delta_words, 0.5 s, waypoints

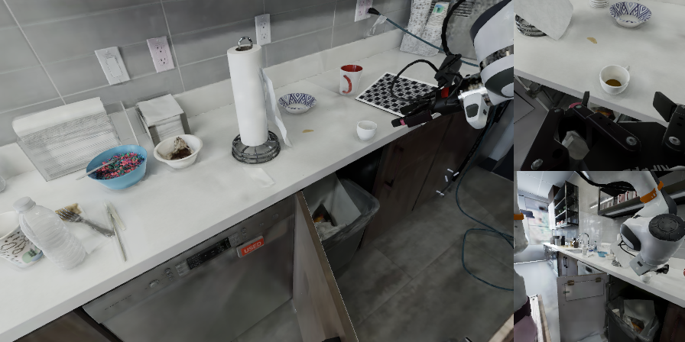R 391 414 713, -66 58 49, 60 0 80, 88. Camera 514, -5 64 77, 100 8 0

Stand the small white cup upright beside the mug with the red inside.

R left 73 down 64 away 58 tipaway 0
